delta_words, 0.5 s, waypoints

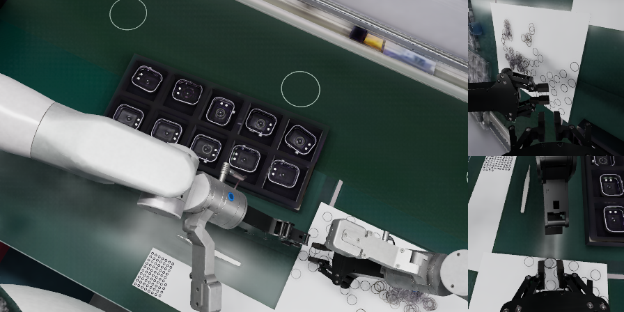R 141 884 91, -68 71 20, 29 0 96, 16. L 90 846 111, 68 70 -20, -67 71 20, 11. Camera 953, 0 96 28, 100 0 0

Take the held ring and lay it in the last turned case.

R right 0 close 4 L right 32 down 31 near 13 tipaway 0 close 1
